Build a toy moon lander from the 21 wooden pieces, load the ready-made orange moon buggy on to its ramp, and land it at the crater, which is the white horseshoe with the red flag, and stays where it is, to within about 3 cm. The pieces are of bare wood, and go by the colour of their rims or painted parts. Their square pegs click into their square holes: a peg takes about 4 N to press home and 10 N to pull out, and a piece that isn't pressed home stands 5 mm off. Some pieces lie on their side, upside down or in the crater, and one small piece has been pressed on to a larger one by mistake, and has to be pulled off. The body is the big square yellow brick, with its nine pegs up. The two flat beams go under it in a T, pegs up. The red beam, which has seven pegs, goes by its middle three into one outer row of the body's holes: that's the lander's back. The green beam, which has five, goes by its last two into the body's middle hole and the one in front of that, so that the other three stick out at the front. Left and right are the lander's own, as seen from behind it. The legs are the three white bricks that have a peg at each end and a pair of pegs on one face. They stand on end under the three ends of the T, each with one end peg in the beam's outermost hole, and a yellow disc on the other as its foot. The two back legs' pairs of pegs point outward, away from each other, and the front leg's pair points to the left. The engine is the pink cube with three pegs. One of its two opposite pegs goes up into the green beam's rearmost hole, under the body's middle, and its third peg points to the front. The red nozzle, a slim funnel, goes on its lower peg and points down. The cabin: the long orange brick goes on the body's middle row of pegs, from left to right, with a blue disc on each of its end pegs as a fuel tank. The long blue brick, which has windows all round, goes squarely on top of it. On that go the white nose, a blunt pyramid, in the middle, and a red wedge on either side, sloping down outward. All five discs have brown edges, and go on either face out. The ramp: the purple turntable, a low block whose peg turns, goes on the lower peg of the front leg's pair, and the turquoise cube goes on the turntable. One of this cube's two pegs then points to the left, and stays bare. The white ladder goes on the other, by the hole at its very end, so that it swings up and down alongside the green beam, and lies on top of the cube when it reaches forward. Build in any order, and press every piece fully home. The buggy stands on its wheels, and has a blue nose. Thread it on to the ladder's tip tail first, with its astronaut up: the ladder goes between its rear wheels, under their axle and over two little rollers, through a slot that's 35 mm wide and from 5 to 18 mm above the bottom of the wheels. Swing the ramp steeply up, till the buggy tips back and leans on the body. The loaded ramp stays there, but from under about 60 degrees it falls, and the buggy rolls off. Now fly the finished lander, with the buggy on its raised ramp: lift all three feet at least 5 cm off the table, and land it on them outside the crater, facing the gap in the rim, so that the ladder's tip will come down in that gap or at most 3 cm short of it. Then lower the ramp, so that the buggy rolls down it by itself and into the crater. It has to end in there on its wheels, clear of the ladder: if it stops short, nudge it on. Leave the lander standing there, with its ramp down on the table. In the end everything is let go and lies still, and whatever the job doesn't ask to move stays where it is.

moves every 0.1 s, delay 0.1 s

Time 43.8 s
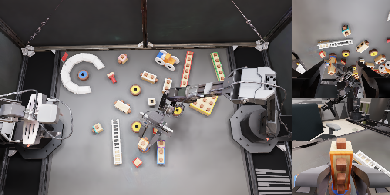C571 R491712268452523415587500451031 L428671285543590502497500600055

R501498497 L502501501
R501498497 L502501501
R501498497 L501501502
R501498498 L502501502
R502498497 L502501502
R501497498 L502501502
R501499497 L502501501
R501497498 L502501502
R501497498 L502501501
R502498497 L502501501
R502498497 L502501502
R501498498 L501501502
R500488497501500501490 L502501501
R500478496500499502490 L502500501
R501475496 L502502501
R501476496501499502490 L502502502
R501480496 L501502501
R500483497 L501501502
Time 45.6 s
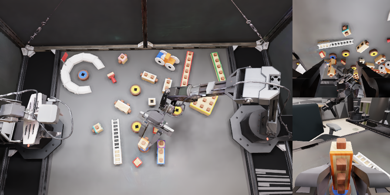C571 R491709268452524415587500451031 L428671285543590502497500600055

R500486496 L501501501
R499486497 L502501501
R499486497 L502501501
R499487497 L502501501
R499486498 L502502502
R499487497 L502500502
R499486496 L502501502
R499486497 L502501501
R499487496 L501501502
R499487496 L502501502
R499485496
R499486497 L501502502
R499490497 L502501502
R499492495499500501490 L502501502
R499496495 L502501502
R499495494 L502501502
R499496495 L502501502
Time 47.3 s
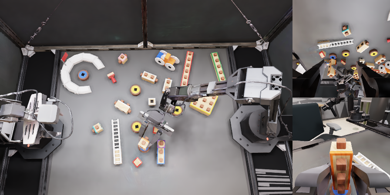C571 R491709268452524415587500451031 L428671285543590502497500600055

R500497495 L502502501
R499495494 L502501501
R500495495 L502501501
R499494495 L501502501
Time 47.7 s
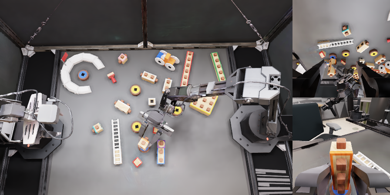C571 R491710268452524416587500451031 L428671285543590502497500600055

R499493495
R500493495
R500493495 L501501502
R499493495 L502501501
R499493495 L501501501
R500493494
R499492494
R500493495
R499492495
R499492495
R499493495
R500494495
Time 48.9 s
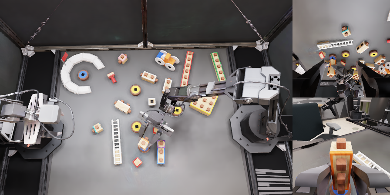C571 R491710268452524416587500451031 L428671285542591502497499600055

R499492495
R500493494
R500495495499499501490
R500495494
R501496493
R501495494
R501494494
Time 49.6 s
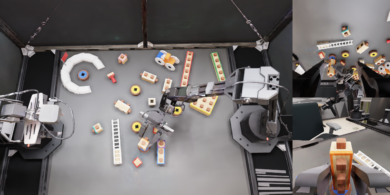C571 R491711268452524416587499451031 L428671285542591502496499600055

R501494494
R500493494
R500492495
R500493494
R500493494
R501493495
R500493493
R501492494
R500493494
R501493493
R500492494
R501492495
R500491494
R500492494
R500491494
R500492494
R500491495
R500491494
R500491494
R500491493
R500491495
R500492494
R500492494
R500492494
R500491495
R500491494
R500491494
R500491495
R500493494
R500492495
R500492494
R500492494
R500494494
R501495494499499501490
R501496493
R501497494
R500498495
R500498495
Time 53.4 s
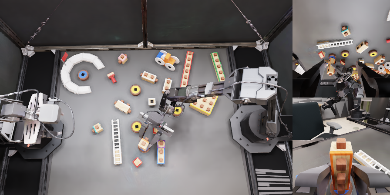C571 R491712268453524415587499451031 L429671285542591502496499600055

R500496496
R500494495
R500493496
R499493496
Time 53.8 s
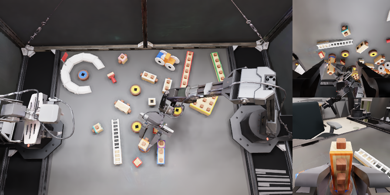C571 R492713267453524415587499451031 L429671285542591502496499600055

R500493496
R500494494
R500492495
R500493495
R499492496
R499492495
R500493496
R500493496
R501495496
R500493496
R499493497
R500493497
R500493496
R500494496
R500493497
R500494497
R500494496
R500494497
R500493496
R500494496
R500493497
R500494496
R501496496
R500498496499500501490
R500499497
R500501496
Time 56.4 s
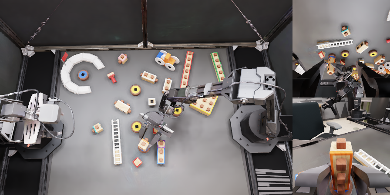C571 R491713267453524415587499451031 L429671285542591502496499600055

R502501496500498500490
R504503496502497499490
R505505496503497499490
R506508496503497498490
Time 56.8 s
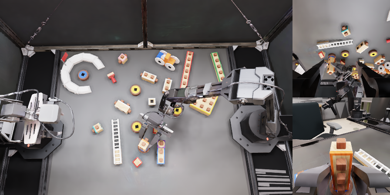C571 R491714267453524415587499452031 L429671285542591502496499600055

R505507497502498498490
R504504497
R503503497
R503504497
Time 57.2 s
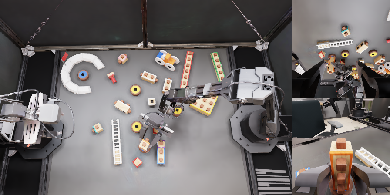C571 R492715267454525415588500452031 L429671285542591502496499600055

R503503497
R504504497
R503503497
R503503498
R503503496
R503503497
R503503497
R503503497
R503503497
R503503497
R503504497
R503503497
R503502497
R503503497 L509501512503497506500
R503503497 L519501524505494510500
R503503497501498499521 L522503533505492514500
R502502498501499499521 L522505537505492514500
R503502497501499499518 L516503529504494511500
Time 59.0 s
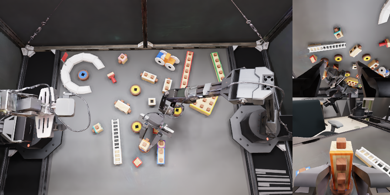C571 R492715267454525415588500453032 L433672291532594507491495599055

R501498497 L514504530503495510500
R501498497 L514506533503495511500
R501496496 L512506532502494510500
R503489503498500501500 L509508533501494510500
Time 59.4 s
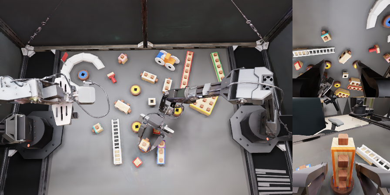C571 R493717267455527415588500453050 L439677303514598512485490598055

R506481508498500502500 L508509536501494511500
R506476513497501503500 L508508534501494510500
R507473520498502503500 L505510535500495510500
R509470522499502502500 L504511536499495510500
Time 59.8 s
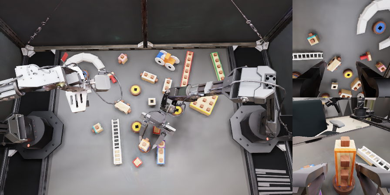C571 R495714269456525414589499454050 L442682314498599512480488597055

R510471522 L502511537499495510500
R505469519501503503500 L499513536499495509500
R501470515502505504500 L498514536498495509500
R498470512503505504500 L497513535498495509500
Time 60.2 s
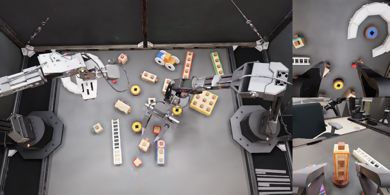C571 R497707275454525415588500452050 L443688325485599509477488597055

R493470510503507505500 L494514535498495509500
R489469509504509507500 L492516534497496509500
R487472509504510507500 L491515533497496508500
R485473510505511507500 L489516532497496507500
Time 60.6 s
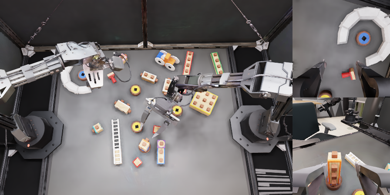C571 R494699279446526420584507445050 L441697338471596502473490596055

R484473509505511507500 L488516532497495507500
R485473507505510508500 L488515530497496507500
R486473509505512508500 L485516529496496507500
R486471510506513508500 L483517528496496507500
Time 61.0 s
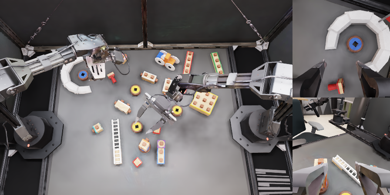C571 R488693284434527430575516436050 L437706348461592494469493595055

R487472510505512507500 L482516527496496506500
R488470513505513507500 L480519520496497505500
R489469515505515507500 L479522514497497504500
R491471512504513507500 L483517509498498503500
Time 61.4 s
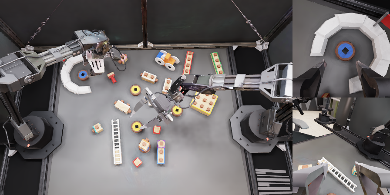C571 R483686289422526443563526427050 L430716355454588486465497594055

R494469515504515506500 L489507504
R494465520505517506500 L494498501
R497461523505520506500 L497494499
R501461523504521506500 L498493499
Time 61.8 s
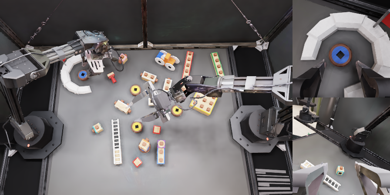C571 R480677296412524460546535418050 L427721357452586483463498593055

R507464525503521504500 L497493500
R511465524502521503500 L498492500
R517469524501522501500 L497492500
R521470523500522500500 L498492500
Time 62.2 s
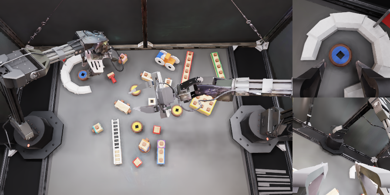C571 R481668305404523482526540412050 L427721357452586483463498593055

R528475520498521498500 L498492500
R533480519496521496500 L497492500
R538486515495519494500 L497492500
R541491511494518493500 L497492500
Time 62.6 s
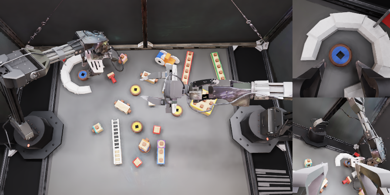C571 R492660316404527511501539408050 L427721357452586483463498593055

R529494507495512495500 L497492499
R529499501494509494500 L498492500
R534503500493510492500 L498492500
R531503498493509492500 L498492500
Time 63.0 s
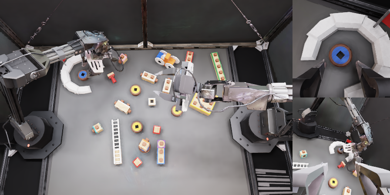C571 R502659319409534523490536407050 L427721357452586483463498593056

R533504494493507492500 L498492500
R536508492492506490500 L498492500
R535509491492505490500 L498492500
R534510488492504490500 L499492500
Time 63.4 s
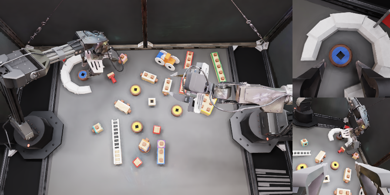C571 R516662319417548529483529406050 L427721356452586483464498593056

R535512485491503489500 L498492501
R535511484491502489500 L498492501
R536512482491500489500 L499492501
R536513480491499489500 L498492501
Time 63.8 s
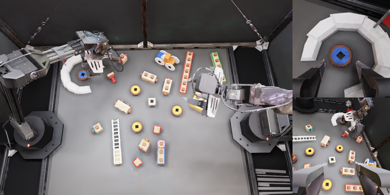C571 R528666315425560528483523404050 L427721356452586483464498593056

R535514479491498488500 L499492501
R535513478491498488500 L498492501
R535513477491497488500 L499492500
R535512477491496488500 L499492501
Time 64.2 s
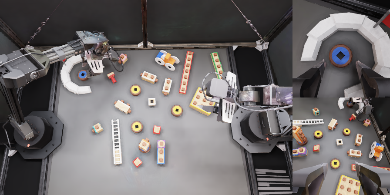C571 R543671308435574519487514402050 L427721356452586483464498593056

R522508484494497492500 L499492501
R522507484495496492500 L499492501
R526508481494495491500 L499492500
R529508480494494491500 L498492500
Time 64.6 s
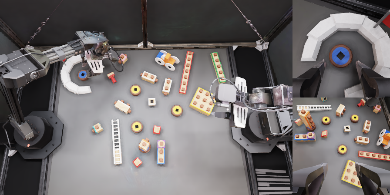C571 R553674302443581511492508401050 L427721356452586483464498593056

R522507484495495493500 L498493501
R518506487496496494500 L499493501
R516504488496496494500 L499495501
R515504490497496494500 L499496500
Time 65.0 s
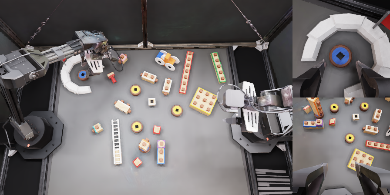C571 R562676297449586503498503400050 L427721356452586483464498593056

R512503491497496495500 L498495501
R508502492498497497500 L499496501
R507503494498498497500 L499497500
R506503494498498497500 L500496501
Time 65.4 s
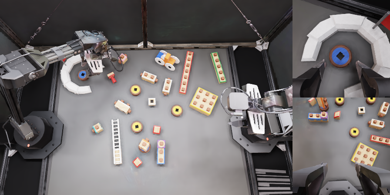C571 R566676294453588499501500400050 L427720356452586483464498593056

R506503495498498497500 L500497501
R507503495498498497500 L500496501
R505503497499499497500 L500495501
R502502498 L500496500
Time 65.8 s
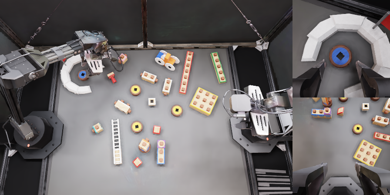C571 R569677292456589496503497400050 L427720356452586483464498593056

L499496501
L500496501
L500496501
L500496501
L499496501
L501496501
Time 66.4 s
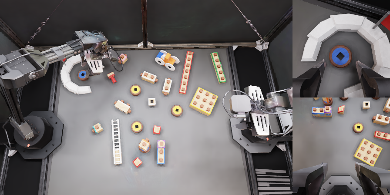C571 R570677292457590496504497400050 L427720356452586483464498593056

L500496501
L501496501
L499496501
L499497501
L501496502
L500496501
L500497499501499498500
L500500498501498498500
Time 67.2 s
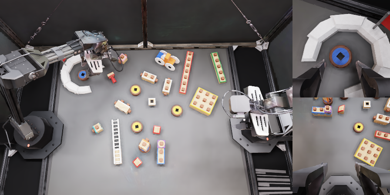C571 R569678292457590496504497400050 L427720356452586483464498593056

L501499498501498498500
L501498499
L500497500
L501496501
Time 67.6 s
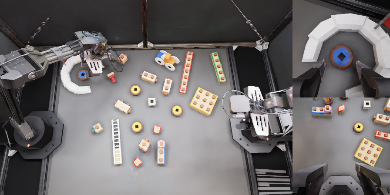C571 R569678292457590496504497400050 L427721356453586483464499593056

L500497501
L501496501
L501497500
L501497500
L501496501
L501496501
L501497501
hold
L497503500
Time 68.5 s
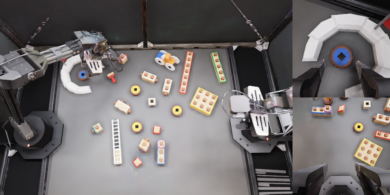C571 R569678292457590496504497400050 L427720356453587483463498593056

L495507500
L494510500
L494510499
L495508499
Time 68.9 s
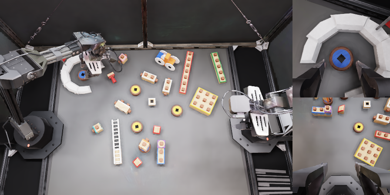C571 R569678292457590496504497400050 L426722355454587483463498593056

L495509499
L495509499
L495510499
L496509498
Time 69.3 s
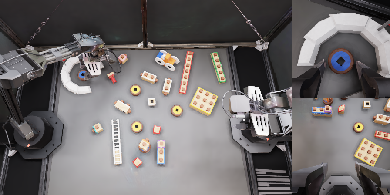C571 R569678292457590496504497400050 L424725355454587484463498593056

L496506499
L498505499
L498504500
L498504499
L498503499
L498504499
L498504499
L498504498
L499505499
L499504499
L498504499
L498505498
L499504499
L498504498
L498504499
L501506499499501502500
L503508498498501503500
L504508498498501503500
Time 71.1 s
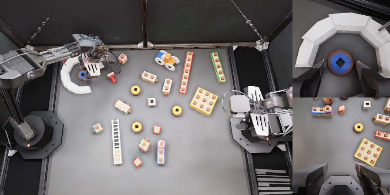C571 R569677292457590496504497400050 L423726355454587484462498593056

L504506499
L505503500
L504503500
L504502500
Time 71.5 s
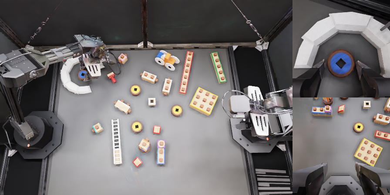C571 R569677292457590496504497400050 L423727355453586483462498593056

L504502500
L504502500
L505502500
L504503500
L504502501
L503501500
L502501500
L502502500
L503502500
L502501500
L502501500
L503501500
L502502500
L503502501
L502502500
L502502500500501500460
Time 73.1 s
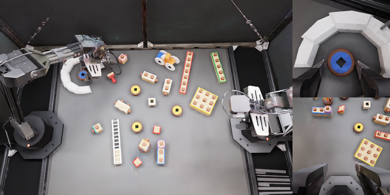C571 R569677292457590496504497400050 L424727355452586483463498593056

L503501500500501500460
L502502499500501500460
L502502499500501500460
L502501500500501500460
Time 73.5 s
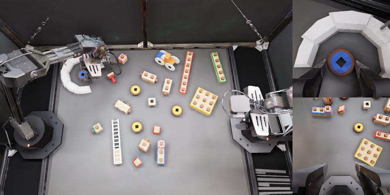C571 R569677292457590496504497400050 L424727355452586483463498593051

L502501500
L502501499
L502502499
L502501500
L502501500
L502501499
L502502500
L502502500
L502501500
hold
hold
hold
L502502499
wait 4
L505490500501500499490
L509479502503499498490
